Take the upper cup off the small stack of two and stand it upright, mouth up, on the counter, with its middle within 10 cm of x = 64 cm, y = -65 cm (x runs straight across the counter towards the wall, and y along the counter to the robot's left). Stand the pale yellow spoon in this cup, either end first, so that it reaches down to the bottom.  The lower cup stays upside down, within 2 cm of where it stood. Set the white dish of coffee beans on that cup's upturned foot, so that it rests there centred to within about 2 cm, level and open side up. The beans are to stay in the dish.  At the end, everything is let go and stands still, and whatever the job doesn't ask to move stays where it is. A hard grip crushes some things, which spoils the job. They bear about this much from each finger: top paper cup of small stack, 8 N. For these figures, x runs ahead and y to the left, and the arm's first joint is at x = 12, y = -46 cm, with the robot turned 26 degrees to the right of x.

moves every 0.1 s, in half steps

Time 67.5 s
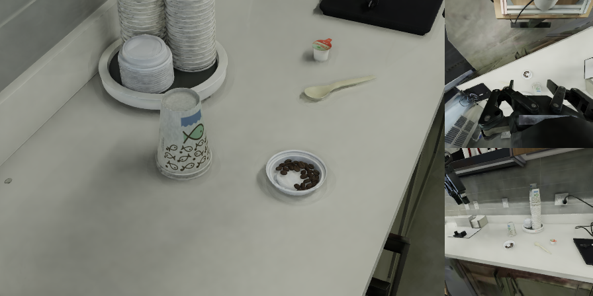C541 R565592410494598519424508436085e627540292

R474516505500510500500
R451532511500518502500
R426546518501526504500
R436542518501520504500
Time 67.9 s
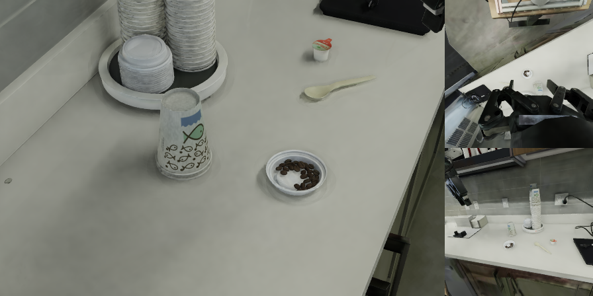C541 R560596411495598520419508441085e625538293

R432544518498522502500
R429546521499526504500
R417550523499530506500
R436540520501524504500
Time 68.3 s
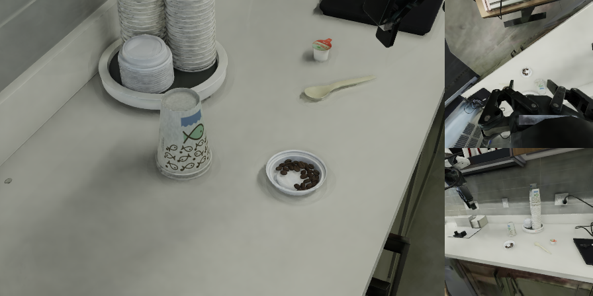C541 R550602412496598520413507451085e620533298

R435542520499524504500
R431544523499528506500
R421548526501532506500
R439536523501524504500
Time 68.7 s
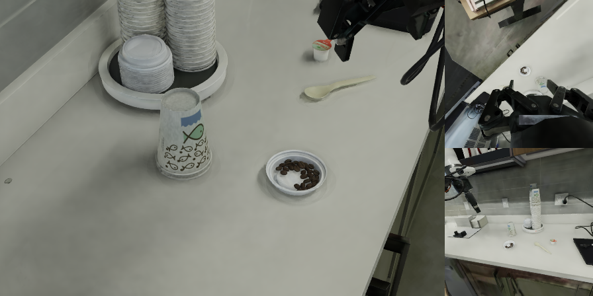C541 R541608414498598521408506462085e614528303

R435540524499524504500
R427538525499526504500
R416542529499530506500
R431532525499524504500
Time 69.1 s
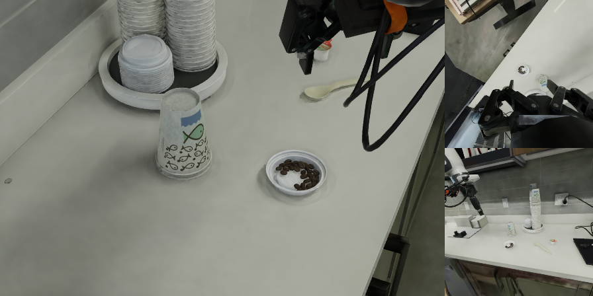C541 R533615416499598522404505474085e607524310

R428536527499524504500
R424538530501526506500
R414544532503530506500
R432534527503522504500
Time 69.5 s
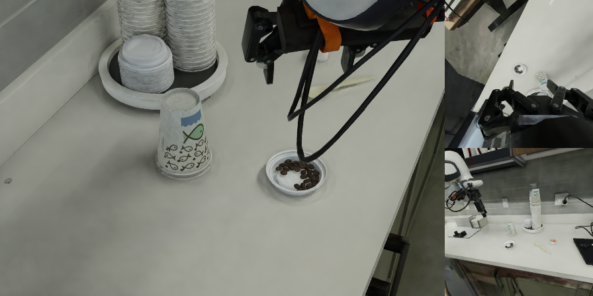C541 R523621418500598522401503486085e600521317

R430538531507522503500
R430538539513524502500
R423544545516526501500
R437534536512520500500
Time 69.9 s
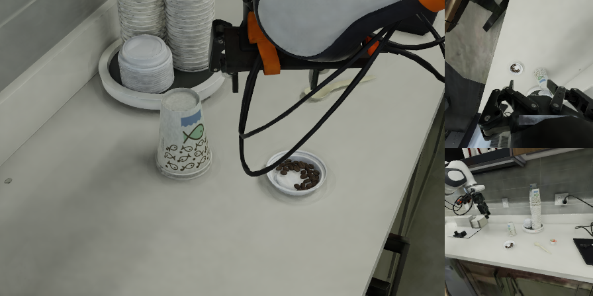C541 R514626421502596527400503497085e592520324

R434538538516520499500
R431540545522520500500
R429540547524520500500
R421546547528520499500
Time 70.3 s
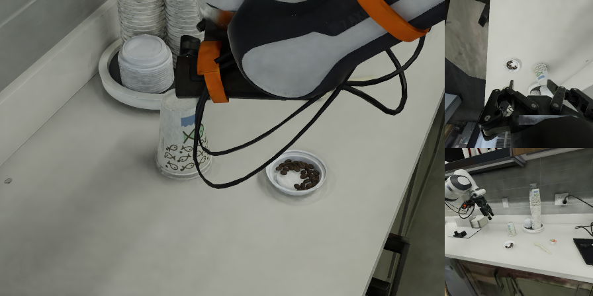C541 R507632425508593537400505508085e585520333

R418550551533522500500
R429540545527516501500
R429542545530516499500
R432542551534518496500
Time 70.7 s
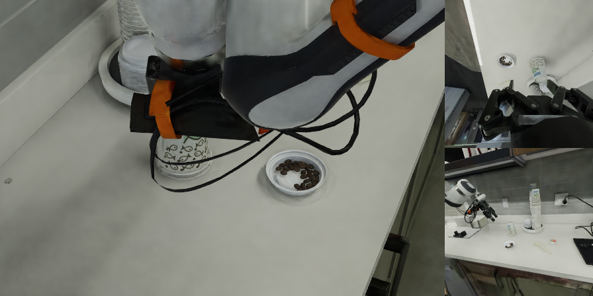C541 R498638430512585551401504516085e578521346

R429542558543520492500
R423546557546520494500
R436536542532514496500
R440534539530512497500
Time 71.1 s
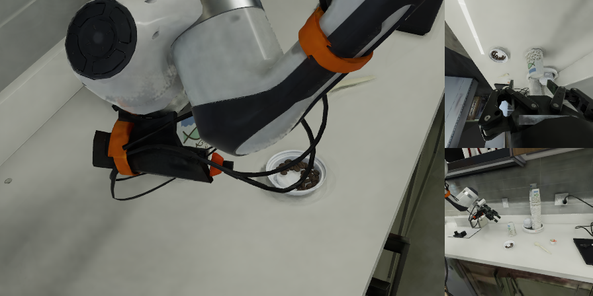C541 R490644436519573565403504524085e570527361

R451528541530512495500
R455522543531512494500
R463518531524508496500
R467516528520508496500
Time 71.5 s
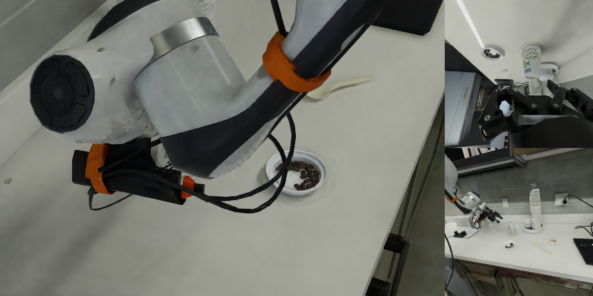C541 R485648439524564573404503529085e563533369

R471512530520506496500
R475506529520506496500
R474508525518506497500
R476508523518504497500
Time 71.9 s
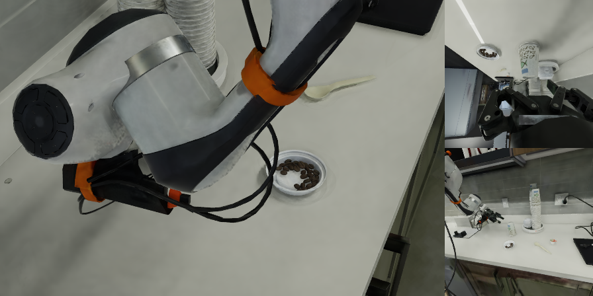C541 R483650442527558576405502532085e558537372

R476506523518504497500
R478506522518504497500
R481504518514504498500
R484500515510502498500
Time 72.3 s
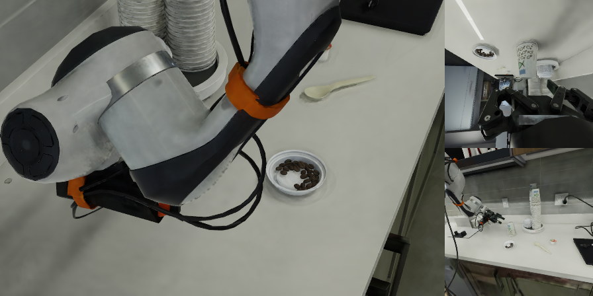C541 R481651443529554579406502534085e555541374

R488496512508502499500
R492492514508502499500
R494490511508500499500
R494492509506500499500
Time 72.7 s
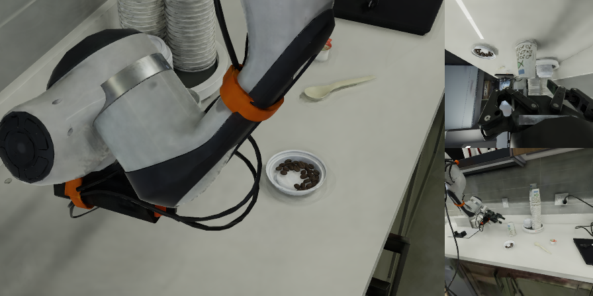C541 R480651444530553580406501534085e554542374

R495494507
R497496505
hold
hold
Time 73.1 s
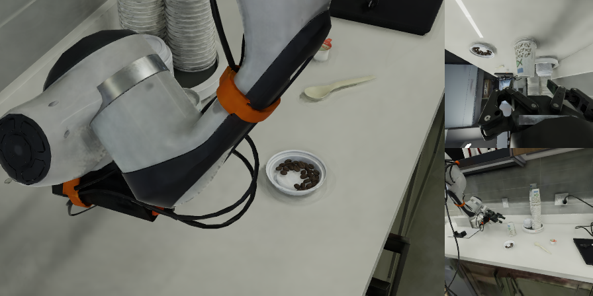C541 R480651445530551580406501534085e553542374

hold
hold
R507516517
R514532534
R521546549
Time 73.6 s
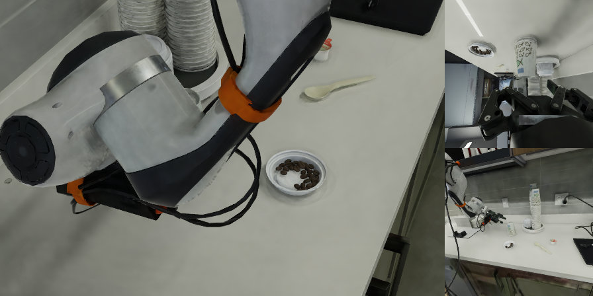C541 R481652447531550581406502535085e553543375

R520558555
R516560554
R511556547494498503500
R507546539495498505500
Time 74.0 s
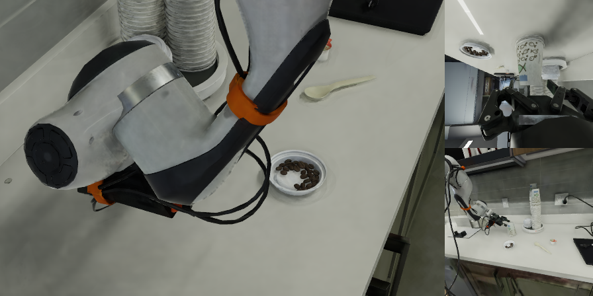C541 R485659455532549581407503536085e552547379

R500532524495498505500
R497528519495496505500
R497524517495496505500
R499522516493496505500
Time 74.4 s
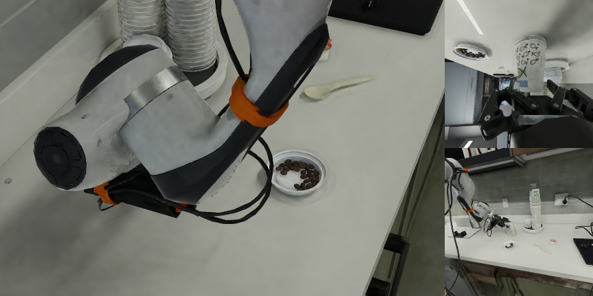C541 R486662458532548582406502535085e551549381

R501522516493498505500
R501522516493498505500
R501522516495498505500
R499524516495496505500
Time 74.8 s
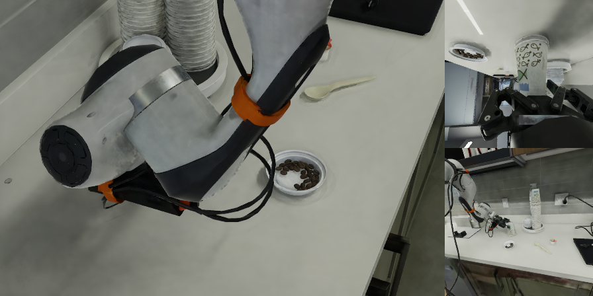C541 R487664461532548581407502536085e551550382

R498522513495496505500
R497518507493496505500
R494512503493498505500
R494508501493498505500
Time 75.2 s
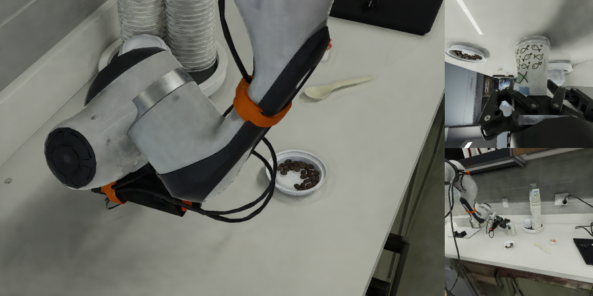C541 R488665462532548581407502535085e551551383

R494508501493498505500
R496508501493498505500
R498508500494498503500
hold
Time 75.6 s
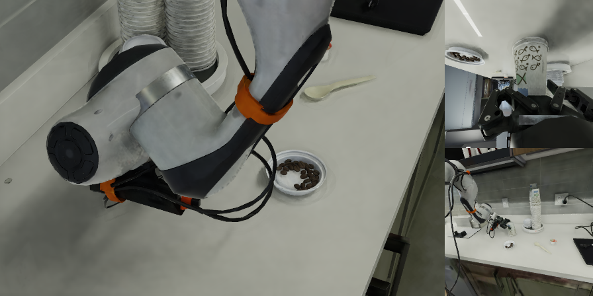C541 R487666462530551581406501535085e551551384

hold
R499498496
R499498496
R501498496
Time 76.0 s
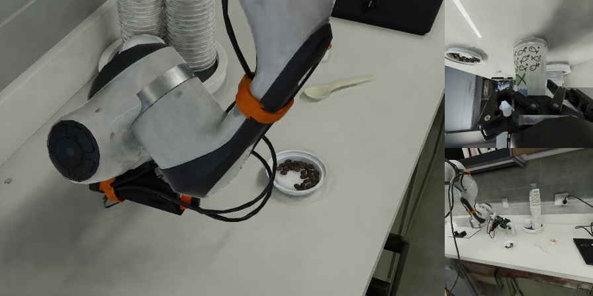C541 R486666462530551580406501534085e551551384

R504498497
R504498497
R504498499
R504498499
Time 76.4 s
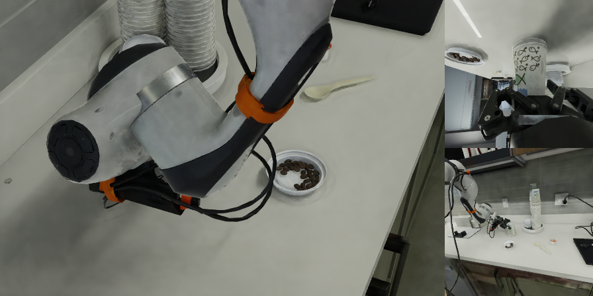C541 R486666462530551580406501534085e551551384

R504498497
R504498497
R504498497
R504498497
R504498497
R504498499
R502496500
R502496500
R502496500
R502496500
R502496500500500500487
R502498500500500500487
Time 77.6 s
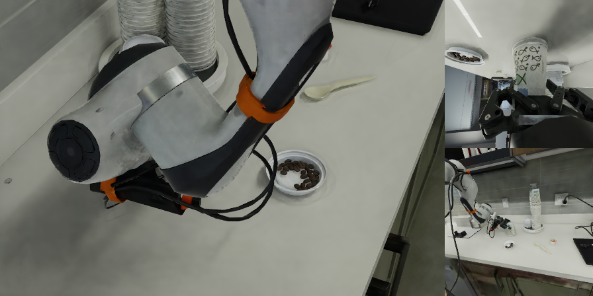C541 R487666462530551581406501534078e552551384

R502498500500500500489
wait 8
R500512500
R500520500
R500528500
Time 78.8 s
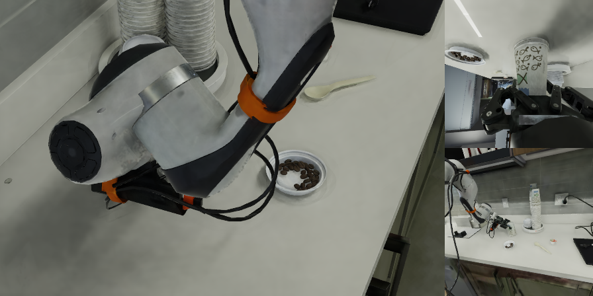C541 R487666462530551580406502534071e552551384

R498532500
R496534503
R492536503
R491536506
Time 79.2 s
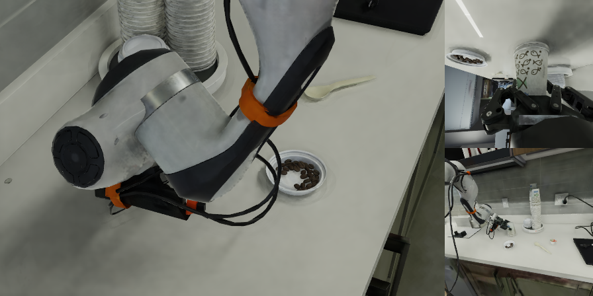C541 R488669461531552580406503534071e551551384

R489536506
R487532506
R487532506
R487532506
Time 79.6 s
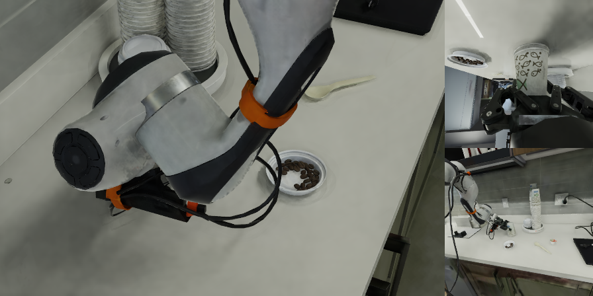C541 R489669461531552580406503535071e551552384

R487532506
R487530506
R487528506
R487528506
R487528506
R487528506
R487532506
R487538506
R487538506
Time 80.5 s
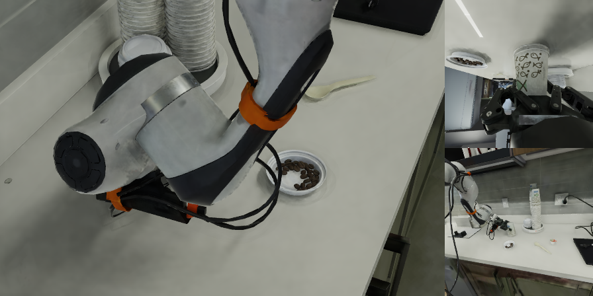C541 R489670461531551580406502534071e551552384

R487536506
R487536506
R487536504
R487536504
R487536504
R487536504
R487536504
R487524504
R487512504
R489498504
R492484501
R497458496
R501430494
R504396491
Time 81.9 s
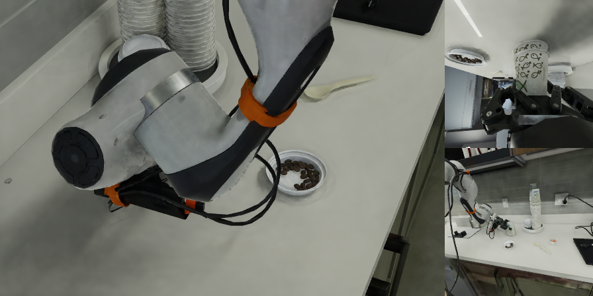C541 R488666462531551581406501535071e552550383

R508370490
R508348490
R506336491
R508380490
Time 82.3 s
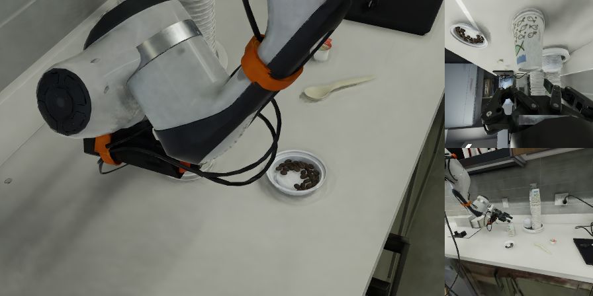C541 R487646462531550581406500535071e557541376

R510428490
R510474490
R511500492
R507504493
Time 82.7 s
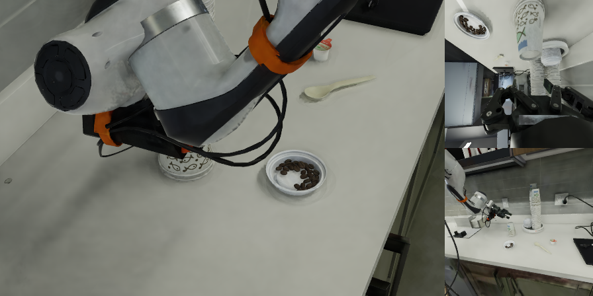C541 R488640461530550581406501534071e560537372

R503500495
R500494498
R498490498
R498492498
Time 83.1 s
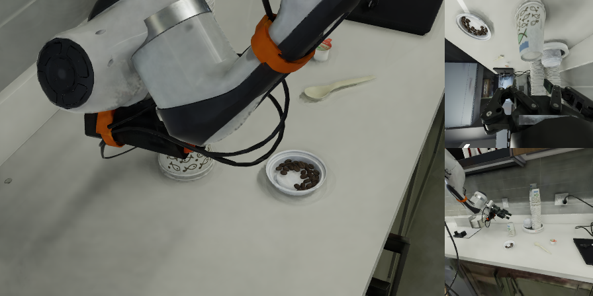C541 R489640461530551580406501534071e560536372

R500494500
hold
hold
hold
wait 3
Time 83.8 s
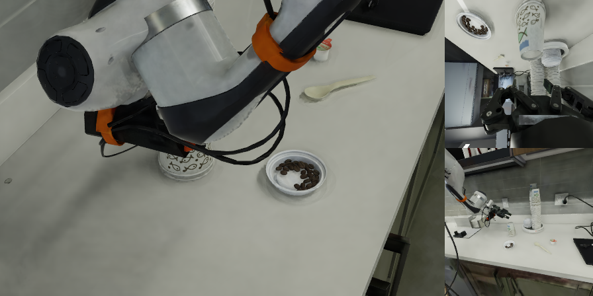C541 R489639460530551580406501534071e561536372

R498532502500500500513
R496562503500500500513
R497564505500500500511
R494582509
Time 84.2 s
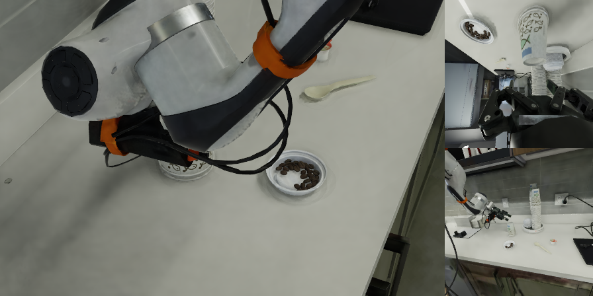C541 R490645460531553579406503534084e560537374

R488592512
R482576513507500503500
R478576514507500503500
R475570517507498503500
